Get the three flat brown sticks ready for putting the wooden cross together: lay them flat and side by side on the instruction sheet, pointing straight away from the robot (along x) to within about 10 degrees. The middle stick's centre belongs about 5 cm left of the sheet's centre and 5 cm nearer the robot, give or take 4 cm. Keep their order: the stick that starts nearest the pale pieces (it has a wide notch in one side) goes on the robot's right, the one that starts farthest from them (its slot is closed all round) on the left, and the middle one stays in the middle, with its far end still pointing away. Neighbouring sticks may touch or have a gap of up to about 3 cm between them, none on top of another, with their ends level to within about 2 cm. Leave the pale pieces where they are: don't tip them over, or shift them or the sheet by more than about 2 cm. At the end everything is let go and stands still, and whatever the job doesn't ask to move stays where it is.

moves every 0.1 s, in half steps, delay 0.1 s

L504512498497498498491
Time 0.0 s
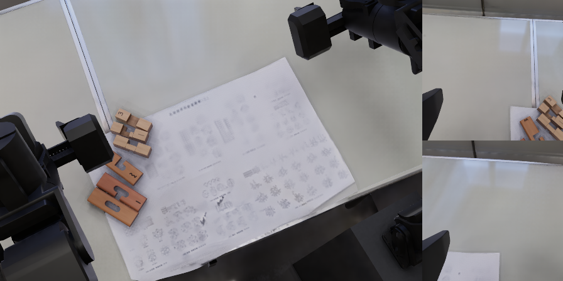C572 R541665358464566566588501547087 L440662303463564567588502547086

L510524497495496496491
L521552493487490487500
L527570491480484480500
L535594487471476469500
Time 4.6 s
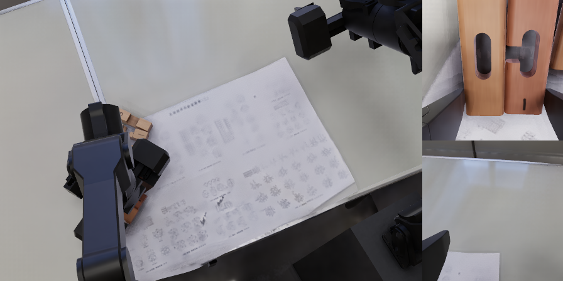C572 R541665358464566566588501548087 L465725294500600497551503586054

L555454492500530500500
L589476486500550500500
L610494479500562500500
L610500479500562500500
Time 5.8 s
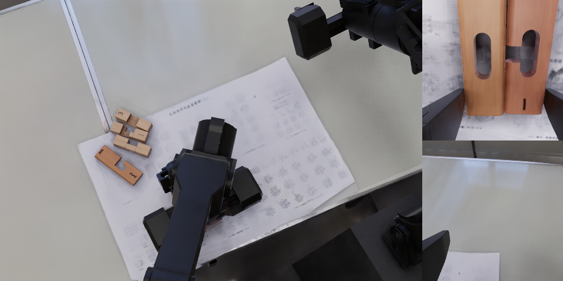C572 R541665358464566566588501548087 L497728288499600497588502548054

hold
hold
L500500500500500500514
L500500500500500500512
L500486500500500500508
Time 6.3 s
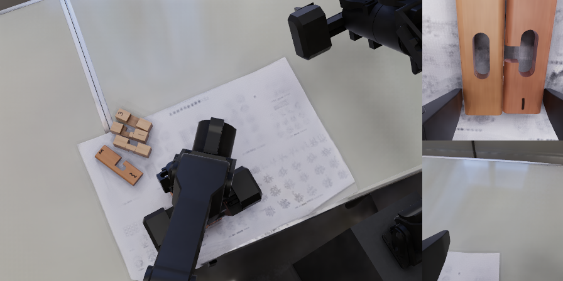C572 R541665358464566566588501548087 L496728289499600497588502548064

L500472500
L486446512
L472430519500496500500
L437448542502480501500
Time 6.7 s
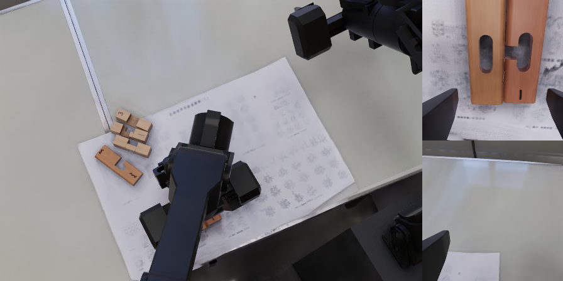C572 R541665358464566566588501548087 L495721290499600497587502549064

L408476560502468501500
L392494570500458500500
L395496570501456498500
L405496563500462500500
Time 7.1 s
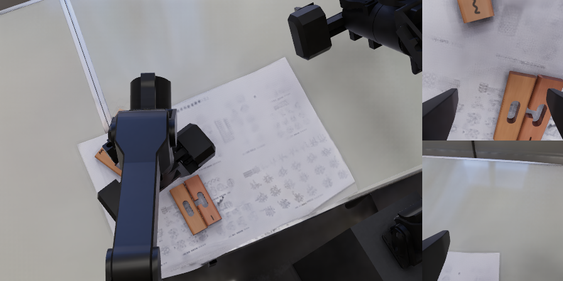C572 R541665358464566566588501548087 L477716301500600497574502567064

L417496554500468500500
L444496540500480500500
L463496527500490500500
L483498512
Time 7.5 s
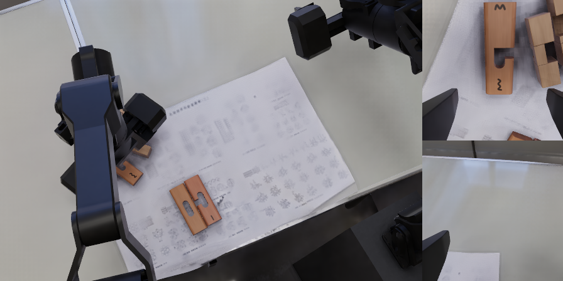C572 R541665358464566566588501548087 L462716311500600496560503580064

L495500503
L500500500
hold
hold
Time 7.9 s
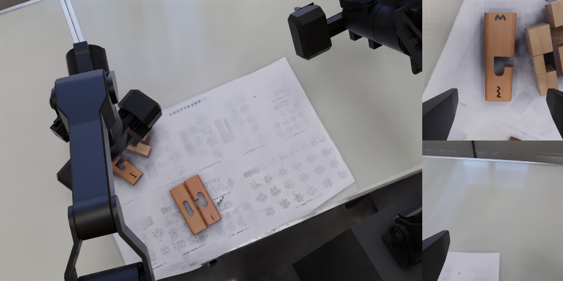C572 R541665358464566566588501548087 L461716312500600496559503581064

hold
L507504495503500500495
L513510490502500501495
L520518485500500500495
L522522482500500500490
L517528485498500499490
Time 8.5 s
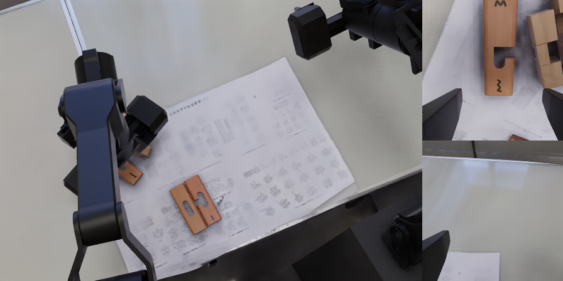C572 R541665358464566566588501548087 L464719309500600497559503580055

L512532491500500500492
L505534497
L501534498500500500495
L500526500500500500505
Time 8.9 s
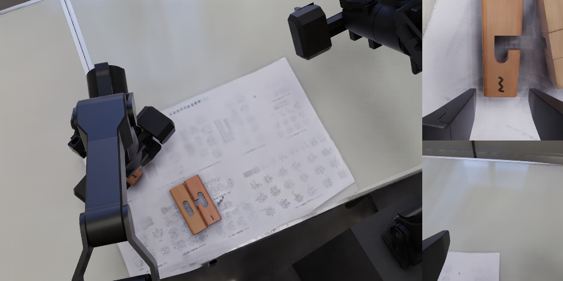C572 R541665358464566566588501548087 L466725308500600497560502580040

L501522498
L498510499
L501504498
hold
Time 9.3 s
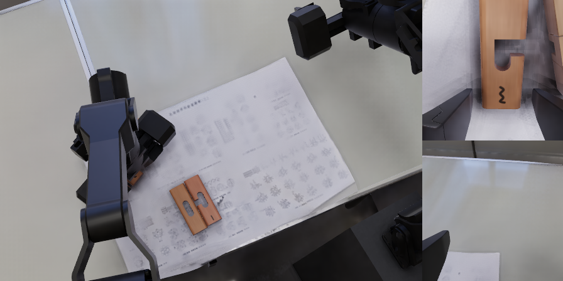C572 R541665358464566566588501548087 L466728308500600497560502580043

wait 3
L500500500500498500495
L500500500500500500495
L499498502500500500490
L500500500500500500490
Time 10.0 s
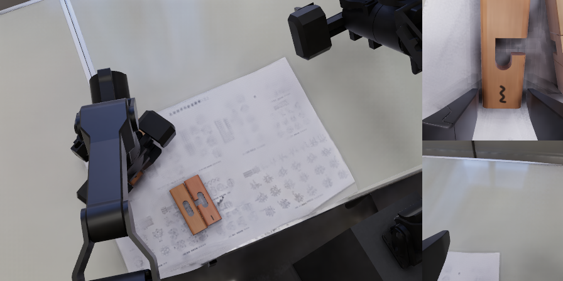C572 R541665358464566566588501548087 L466728308500600497559503581035

L500500500500500500490
L498500499498500499490
L500500500500500500495
L500500500500500500490
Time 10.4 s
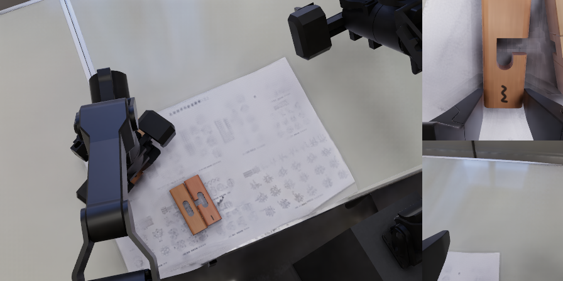C572 R541665358464566566588501548087 L466728308500600497559503581027

L500500500500500500495
L500500500500500500495
L500488500500500500495
L500474500500500500505
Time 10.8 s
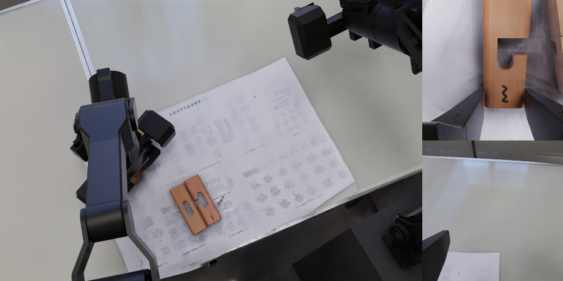C572 R541665358464566566588501548087 L466728308500600497559503581026

L507446501
L515426497500502500500
L557444486501516498500
L595472473501528498500
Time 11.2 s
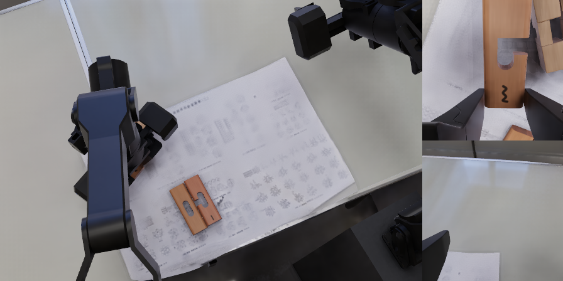C572 R541665358464566566588501548087 L469718307500600496561503579026

L617496467500538500500
L618500466500540500500
L618502466500540500500
L618502466500538500500
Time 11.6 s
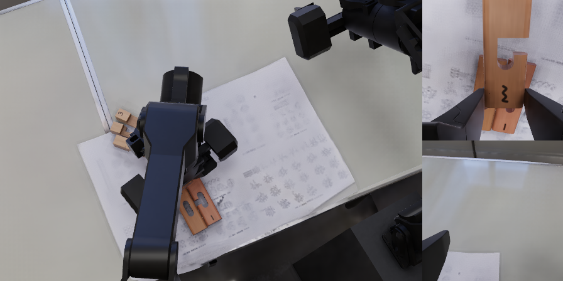C572 R541665358464566566588501548087 L491716301499600496579503561026

L603522472500526500500
L587540476500512500500
L545552487
L516552495
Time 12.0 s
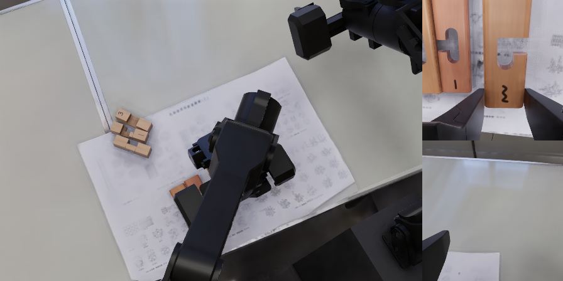C572 R541665358464566566588501548087 L510721296499600497587503549026

L500540500
L500526500
L500512500
hold
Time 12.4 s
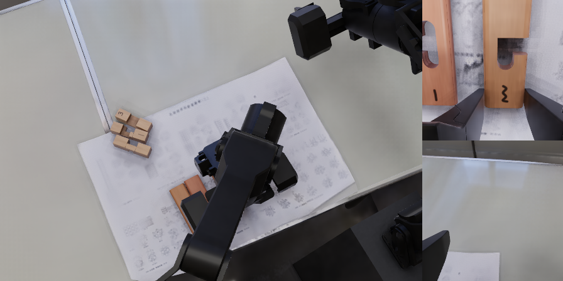C572 R541665358464566566588501548087 L511728295499600497587503549026

hold
hold
L500500500500500500514
L500498500502500501512
L500488500502500501507
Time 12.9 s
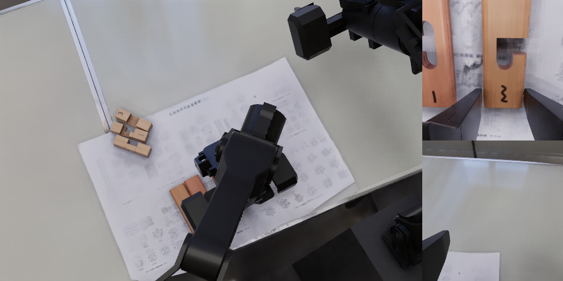C572 R541665358464566566588501548087 L511728295499600497587503549036

L500478500
L497454500
L493436499
L463418499
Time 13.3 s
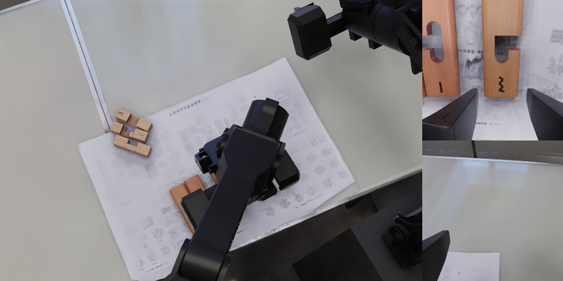C572 R541665358464566566588501548087 L511722295498600497587503549035

L434410497
L421422497
L422438495
L440462496
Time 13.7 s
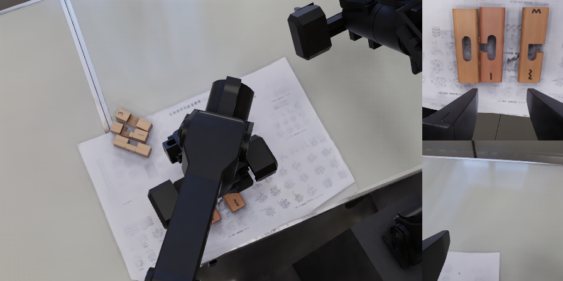C572 R541665358464566566588501548087 L498706295499600497587503549035

L458474498
L483488499
L496494499
hold
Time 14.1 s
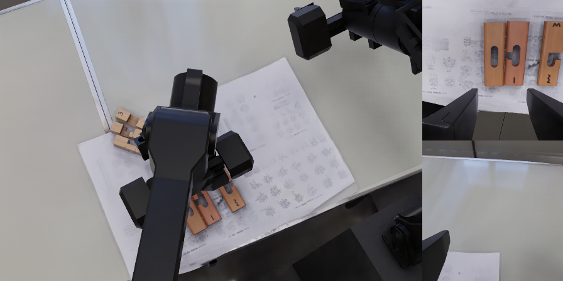C572 R541665358464566566588501548087 L491702294499600497587502549035

hold
hold
hold
hold
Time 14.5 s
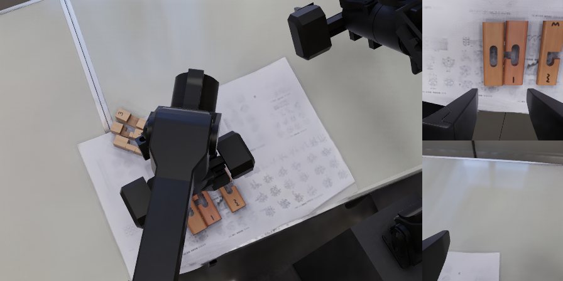C572 R541665358464566566588501548087 L492702294499600497587502548035

hold
hold
hold
hold
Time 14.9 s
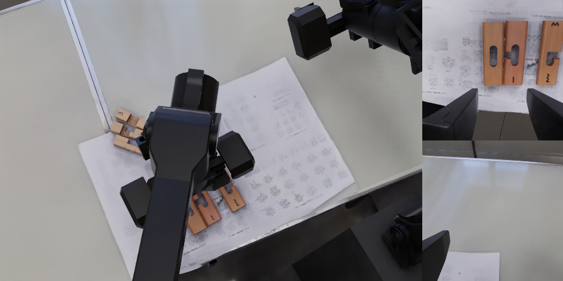C572 R541665358464566566588501548087 L492702294499600497587502548035

hold
hold
hold
hold
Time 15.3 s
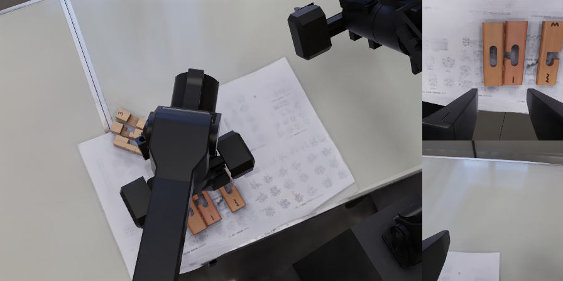C572 R541665358464566566588501548087 L492701294499600497587502548035

done
